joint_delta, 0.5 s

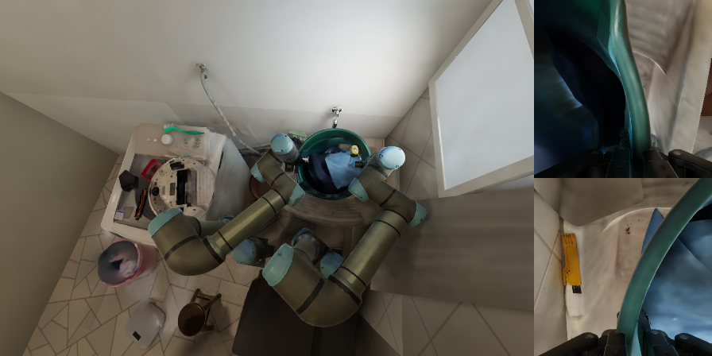R joints 55 -106 114 -117 -83 -35, 462 -329 487, 33 -7 -94, -2 100 -8, 14. L joints 49 -99 110 -118 -91 -40, 457 -12 470, 20 -19 -96, 2 98 -19, 7. Camera 51 -45 1375, 32 19 -93, 15 -98 -15

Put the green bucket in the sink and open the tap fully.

R508521526455494507486 L510522524458493508493
